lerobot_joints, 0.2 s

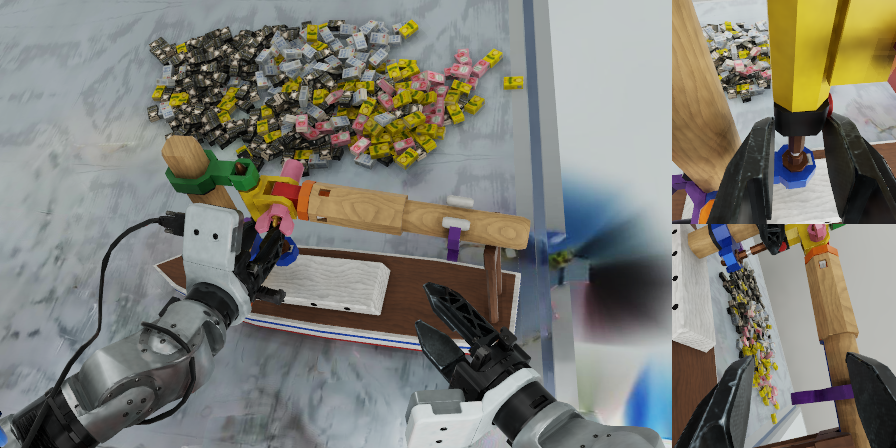R joints -23 -51 63 28 -34 -34 -52, 273 -123 162, 72 70 1, 23 -26 94, 49. L joints -24 27 -43 0 -36 10 33, 366 50 156, 93 -20 -30, -21 -98 -1, 23. Camera 0 -198 717, 53 25 -81, 14 -97 -21
{"right_j1.pos": -22.6, "right_j2.pos": -50.8, "right_j3.pos": 62.7, "right_j4.pos": 28.4, "right_j5.pos": -34.3, "right_j6.pos": -33.6, "right_j7.pos": -52.1, "right_grip.pos": 60, "left_j1.pos": -24.3, "left_j2.pos": 27.0, "left_j3.pos": -43.5, "left_j4.pos": -0.3, "left_j5.pos": -36.3, "left_j6.pos": 10.3, "left_j7.pos": 32.8, "left_grip.pos": 28}

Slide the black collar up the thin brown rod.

{"right_j1.pos": -22.6, "right_j2.pos": -50.8, "right_j3.pos": 62.7, "right_j4.pos": 28.4, "right_j5.pos": -34.3, "right_j6.pos": -33.6, "right_j7.pos": -52.1, "right_grip.pos": 61, "left_j1.pos": -24.6, "left_j2.pos": 26.7, "left_j3.pos": -43.3, "left_j4.pos": 0.0, "left_j5.pos": -36.0, "left_j6.pos": 9.3, "left_j7.pos": 32.4, "left_grip.pos": 15}
